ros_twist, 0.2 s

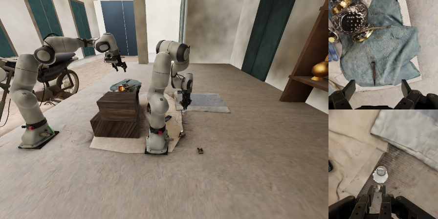R 402 -717 87, -2 1 -100, 50 -87 -1, 19. L 537 -60 415, 29 -8 -95, 26 97 0, 88. Camera -814 -565 745, 87 5 -49, 5 -100 0

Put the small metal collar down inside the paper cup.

right_twist: {linear: {x: -0.001, y: 0.002, z: 0.001}, angular: {x: 0.00, y: 0.00, z: 0.00}}
right_gripper: {position: 0.000}
left_twist: {linear: {x: 0.000, y: 0.000, z: 0.000}, angular: {x: 0.00, y: 0.00, z: 0.00}}
left_gripper: {position: 0.088}
